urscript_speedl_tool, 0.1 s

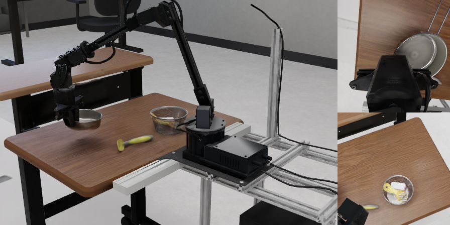R -251 435 1087, 4 100 8, 50 -8 86, 6. Camera 524, 0 35 94, 100 0 0

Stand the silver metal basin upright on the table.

speedl(in_tool([0.054, -0.097, 0.104, -0.10, 0.01, 0.09]), a=5)
rq_move(255)
